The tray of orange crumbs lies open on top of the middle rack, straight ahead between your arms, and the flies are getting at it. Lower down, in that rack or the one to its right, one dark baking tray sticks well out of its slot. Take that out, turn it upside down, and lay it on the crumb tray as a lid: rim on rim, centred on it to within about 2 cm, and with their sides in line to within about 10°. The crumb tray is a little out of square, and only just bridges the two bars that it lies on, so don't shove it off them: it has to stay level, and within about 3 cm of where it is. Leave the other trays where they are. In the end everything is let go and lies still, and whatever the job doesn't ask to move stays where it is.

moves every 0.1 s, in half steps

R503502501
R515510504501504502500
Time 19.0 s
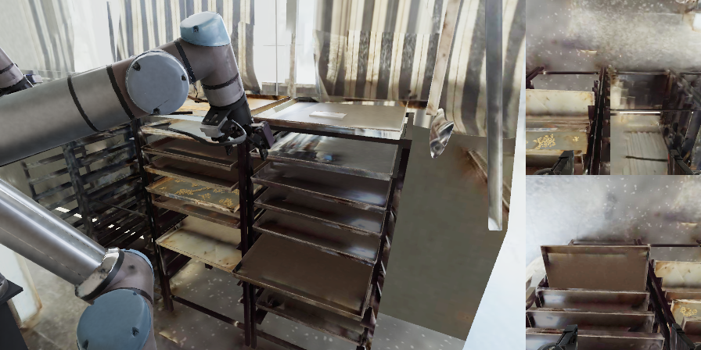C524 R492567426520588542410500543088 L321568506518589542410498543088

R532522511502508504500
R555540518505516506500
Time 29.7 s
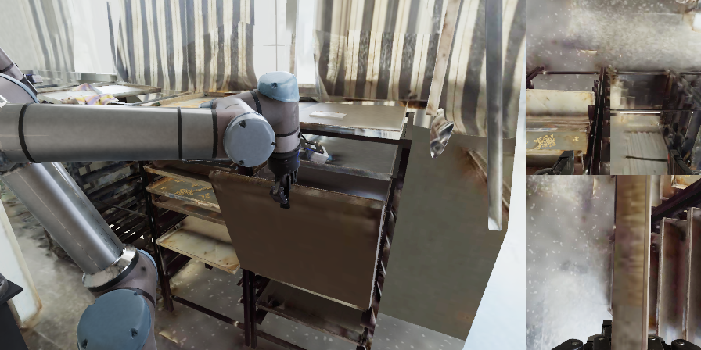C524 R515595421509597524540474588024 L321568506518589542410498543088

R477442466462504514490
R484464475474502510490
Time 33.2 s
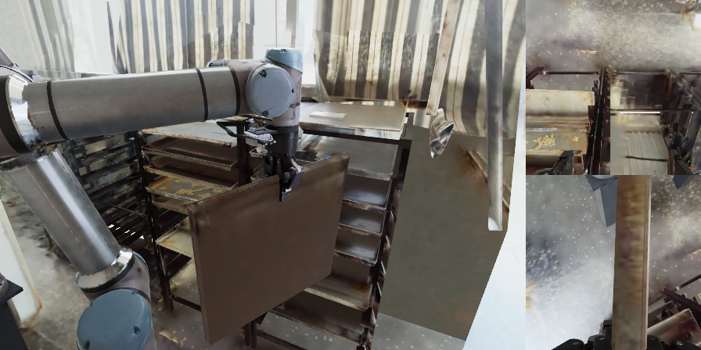C524 R511588414500600500434499575023 L321568506518589542410498543088

R500500500500290500490
R500500500500284500490
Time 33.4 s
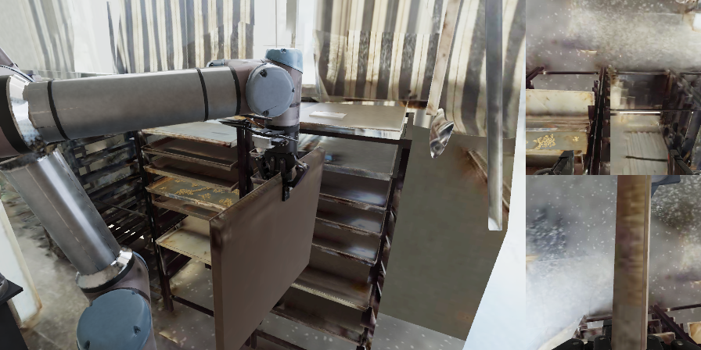C524 R511588414500600500417499555023 L321568506518589542410498543088

R500500500500278500490
R500502500500272500490
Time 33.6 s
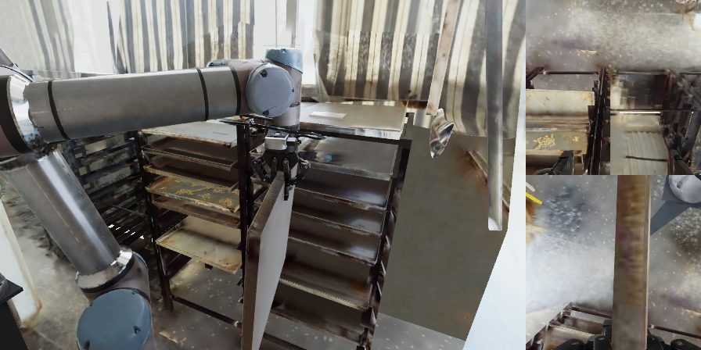C524 R511588414499600500403499522023 L321568506518589542410498543088

R500500500502270499490
R500500500502270499490
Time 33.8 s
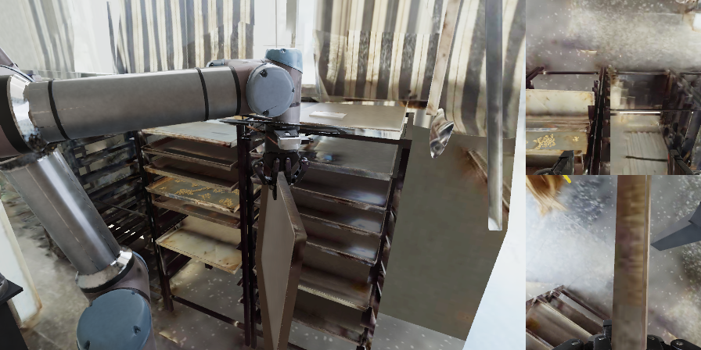C524 R511588414499600500401499487023 L321568506518589542410498543088

R500500500502282499490
R500502500502294499490
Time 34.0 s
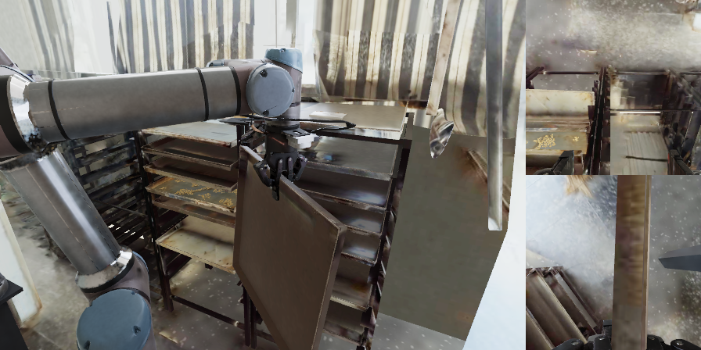C524 R511588415499600500412500453023 L321568506518589542410498543088

R499502498502336499490
R499502498501376497490
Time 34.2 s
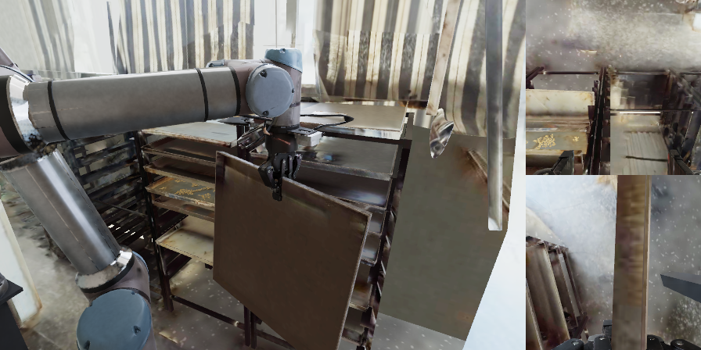C524 R511588414499600500440500420023 L321568506518589542410498543088

R499502498499416498490
R499500498499454498490
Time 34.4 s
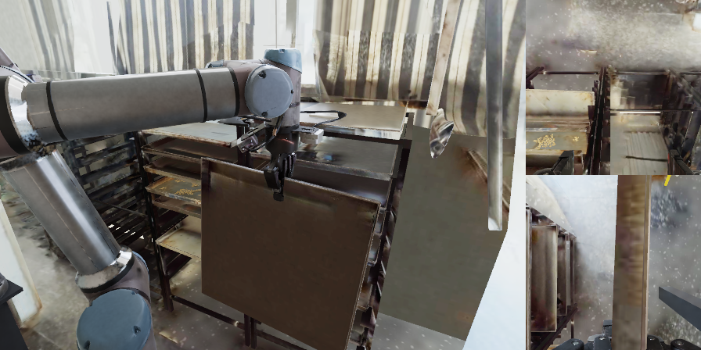C524 R511588414500600500458500409023 L321568506518589542410498543088

R500500500500476500490
R500500500500490500490
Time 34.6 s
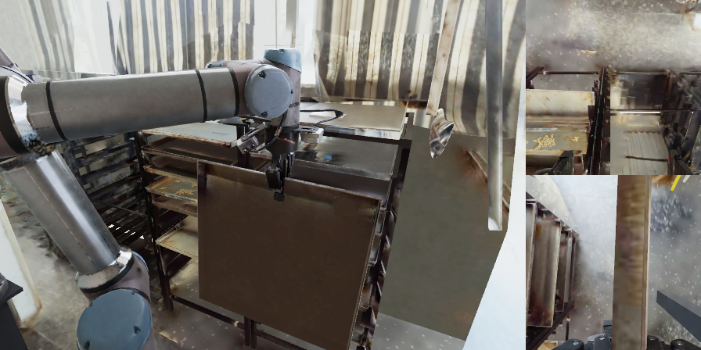C524 R511588414500600500463500407023 L321568506518589542410498543088

hold
hold
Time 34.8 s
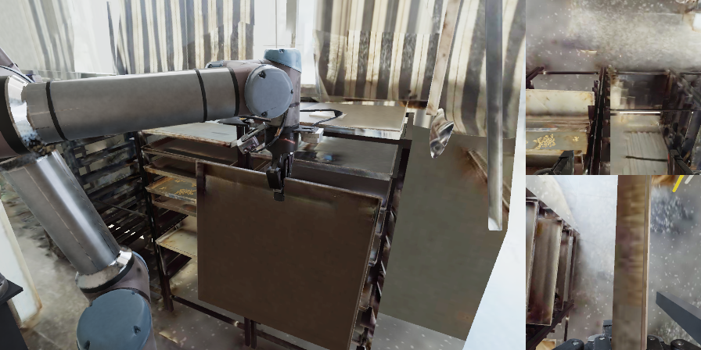C524 R511588414500600500465500406023 L321568506518589542410498543088

R468468513505500497490
R437434526512502497490
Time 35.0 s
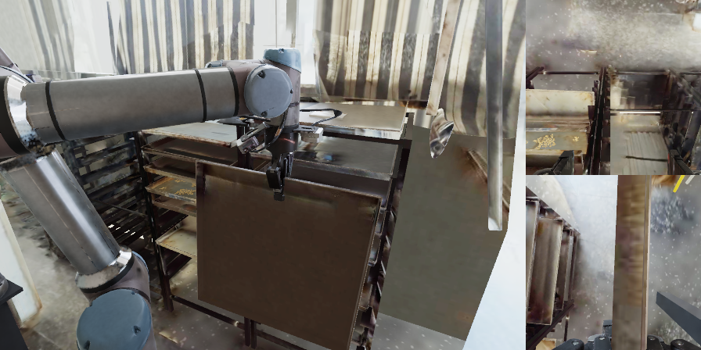C524 R511588414500600500465500406023 L321568506518589542410498543088

R406402536517502494490
R388382544521502492490
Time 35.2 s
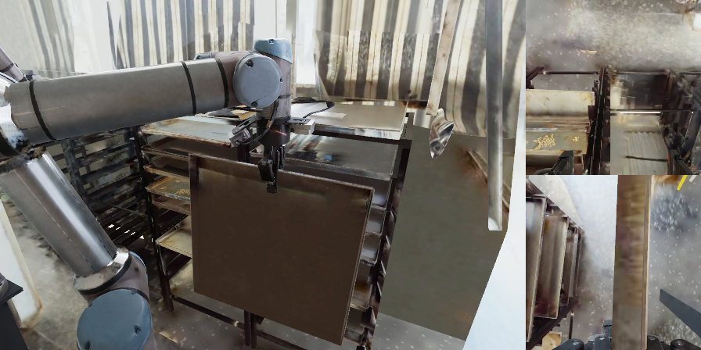C524 R505582417501600504465504406023 L321568506518589542410498543088

R378372547523502492490
R404400536517502494490
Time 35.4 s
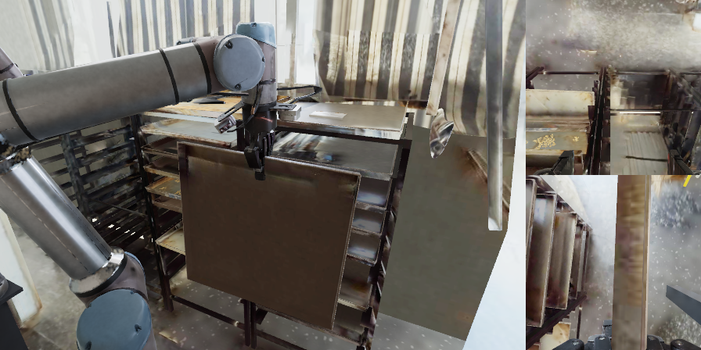C524 R498574420503600509465509407023 L321568506518589542410498543088

R403396537517502494490
R399394539517502494490
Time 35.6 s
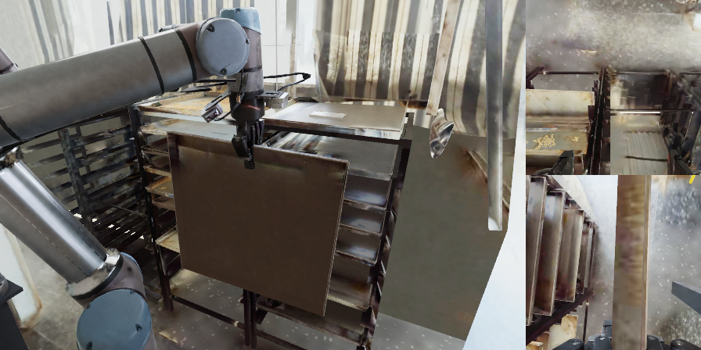C524 R493570421504599511465512407023 L321568506518589542410498543088

R387382542519502493490
R378372547521502492490
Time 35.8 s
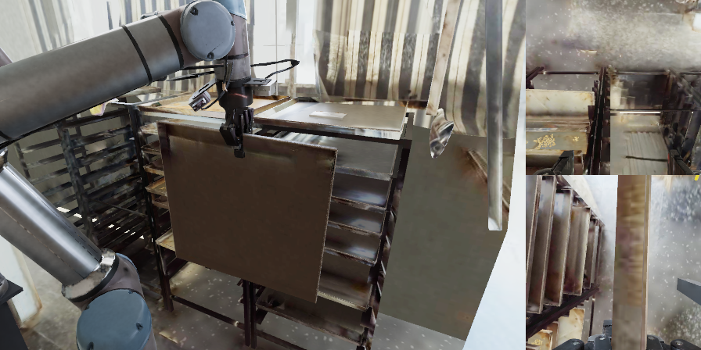C524 R488563424505599515466516407023 L321568506518589542410498543088

R404400535517502494490
R402398536517502494490
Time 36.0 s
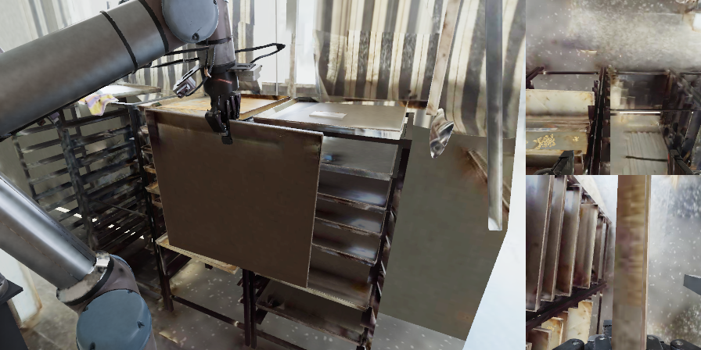C524 R480556427507598519466520408023 L321568506518589542410498543088

R398394537519502493490
R388382540523502492490
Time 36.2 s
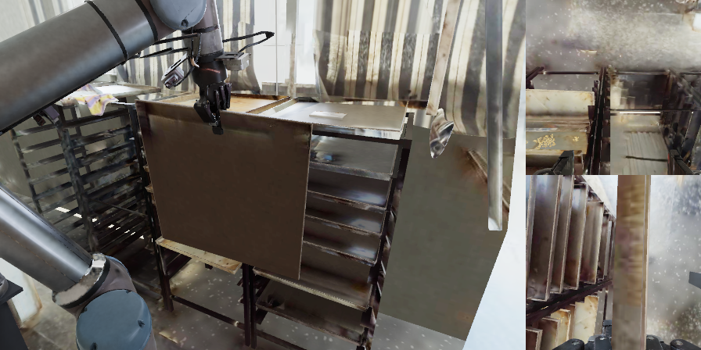C524 R473549429509597523466525409023 L321568506518589542410498543088

R377372543525502492490
R403400533521500492490
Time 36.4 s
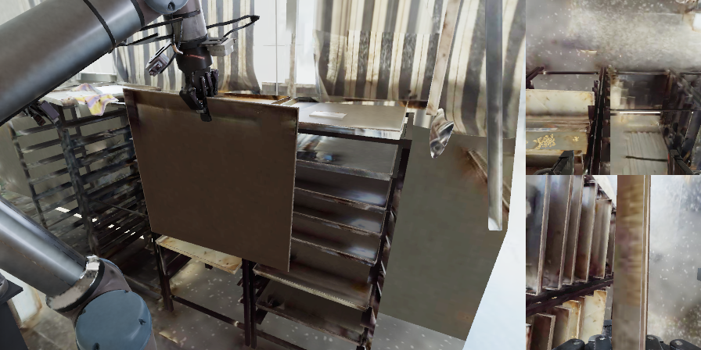C524 R466541432511595528467530411022 L321568506518589542410498543088

R400398532522500494490
R396396532525500492490
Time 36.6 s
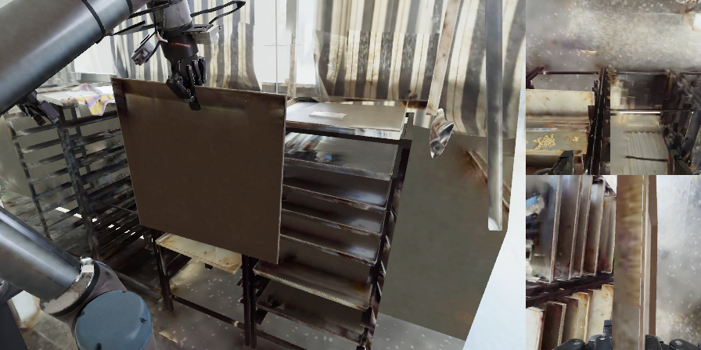C524 R460535434512594532468534412022 L321568506518589542410498543088

R386384534529502491490
R373376531536502487490
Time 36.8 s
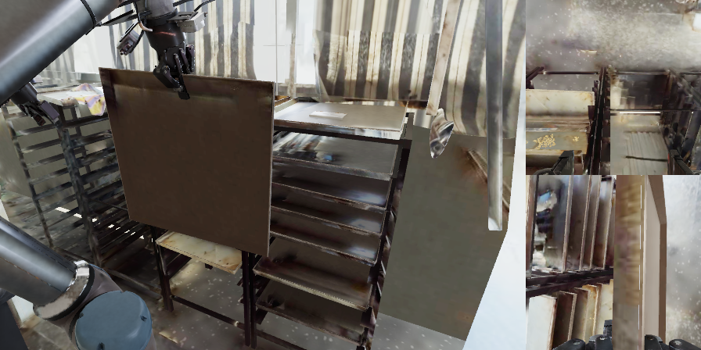C524 R456531435513592536468538413021 L321568506518589542410498543088

R400402523531502490490
R396400518534502488490
